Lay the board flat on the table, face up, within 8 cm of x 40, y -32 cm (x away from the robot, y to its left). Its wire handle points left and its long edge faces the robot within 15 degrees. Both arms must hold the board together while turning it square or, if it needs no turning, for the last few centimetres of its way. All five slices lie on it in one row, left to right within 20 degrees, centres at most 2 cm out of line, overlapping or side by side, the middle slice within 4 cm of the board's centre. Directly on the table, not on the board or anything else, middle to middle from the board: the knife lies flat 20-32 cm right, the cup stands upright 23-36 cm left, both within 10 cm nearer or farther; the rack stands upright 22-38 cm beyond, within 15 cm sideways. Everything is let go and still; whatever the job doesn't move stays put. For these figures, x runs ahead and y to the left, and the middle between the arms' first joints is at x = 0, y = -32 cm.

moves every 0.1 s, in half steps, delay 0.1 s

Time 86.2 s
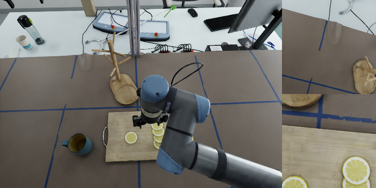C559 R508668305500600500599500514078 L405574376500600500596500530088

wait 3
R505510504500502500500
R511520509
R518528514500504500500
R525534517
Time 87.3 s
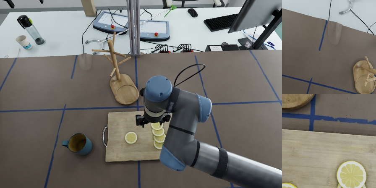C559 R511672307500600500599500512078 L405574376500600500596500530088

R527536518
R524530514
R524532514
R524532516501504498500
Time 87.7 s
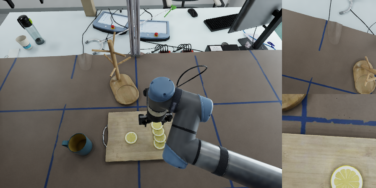C559 R515676309500600500599500510078 L405574376500600500596500530088

R525534517
R527536518500506500500
R524530516
R517530511
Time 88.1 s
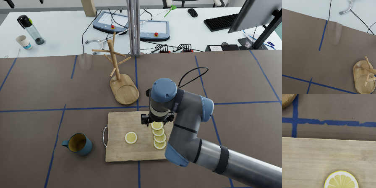C559 R517680311500600500600500508078 L405574376500600500596500530088

R510530506
R507528505
R504526502
R502520501
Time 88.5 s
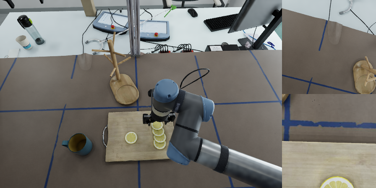C559 R519683312500600500600500507078 L405574376500600500596500530088

R501514498
R499510497501500498470
R499506497501498498470
R499504497501498498470
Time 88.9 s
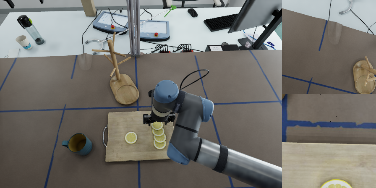C559 R519684312500600500600500507078 L405574376500600500596500530088

R499502497
R497502497500500500484
R497502497500500500491
R497490497500500500491
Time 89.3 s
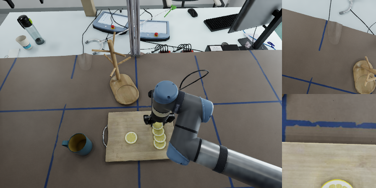C559 R519685312500600500600500507057 L405574376500600500596500530088

R497476497499500502491
R474458479
R449440462
R428430449
R410422435
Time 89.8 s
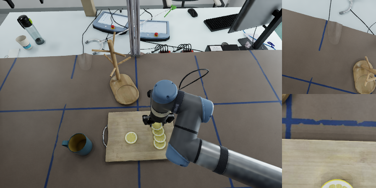C559 R517681310500600500600500507057 L405574376500600500596500530088

R419446443
R433472453
R448496464
R456512469
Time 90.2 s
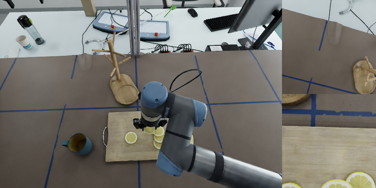C559 R508674303500600500600500507057 L405574376500600500596500530088

R463522474
R470522479
R472524480
R471524482
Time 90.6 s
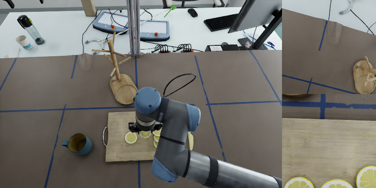C559 R503677300500600500600500507057 L405574376500600500596500530088

R470526479
R468528478
R468528478
R473524482
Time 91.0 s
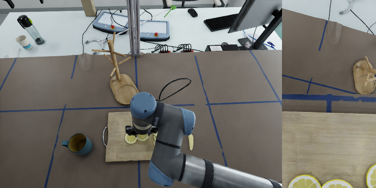C559 R500680297500600500600500507057 L405574376500600500596500530088

R479522487
R486520492
R491516496
R494510498
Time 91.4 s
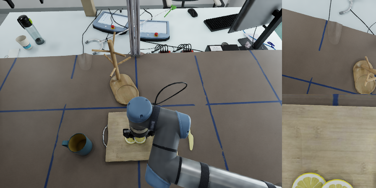C559 R498683296500600500600500507057 L405574376500600500596500530088

R496504500500500500514
R497500501500500500510
R498492499500500500510
R498484499500500500510
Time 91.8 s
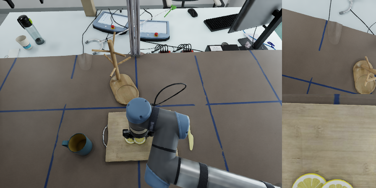C559 R497684296500600500600500507061 L405574376500600500596500530088

R524468505500494500514
R547452513500486500510
R572442519500480500511
R592438524500476500511
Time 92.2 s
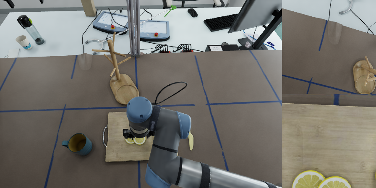C559 R499681296500600500599500510071 L405574376500600500596500530088

R574450520500480500500
R552464515500486500500
R531478508500492500500
R517488507
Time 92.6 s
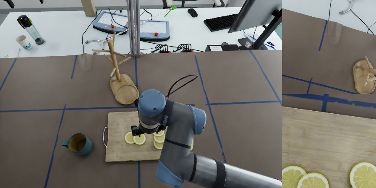C559 R508675298501600500598499519078 L405574376500600500596500530088

R509494504
R507496505
R505498504
R503498503
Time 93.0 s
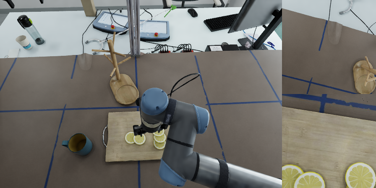C559 R509674298501600500598499520078 L405574376500600500596500530088

hold
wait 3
R507508503500502500500
R516514509
R525520512500504500500
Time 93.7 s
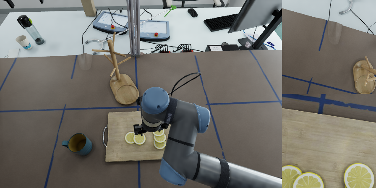C559 R510674299500600500598500520078 L405574376500600500596500530088

R532526517500506500500
R534528518500506500500
R536528519500506500500
R537528520
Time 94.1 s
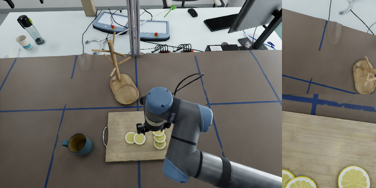C559 R513676300500600500598500518078 L405574376500600500596500530088

R537528520500506500500
R539530520
R537530521500506500500
R528530516
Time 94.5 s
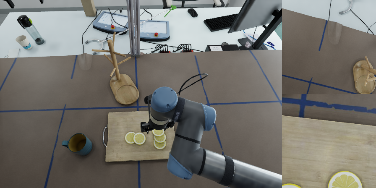C559 R517679303500600500599500515078 L405574376500600500596500530088

R520532510
R512530507
R507526503
R504520502
